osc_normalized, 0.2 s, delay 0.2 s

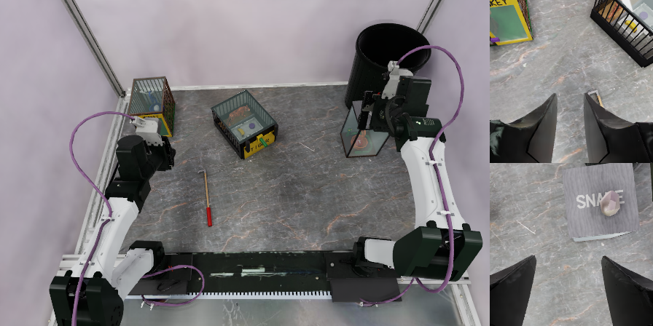R 355 -336 270, 80 -2 -61, -7 -100 -5, 70. L 311 268 195, 89 -16 -43, -14 -99 8, 26. Camera -176 1 949, 50 4 -86, 0 -100 -4

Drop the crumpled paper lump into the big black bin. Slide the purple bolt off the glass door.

[0.047, -0.063, -0.013, -0.014, 0.026, -0.047, -0.67, 0.048, 0.099, -0.050, 0.014, -0.036, 0.037, 0.37]
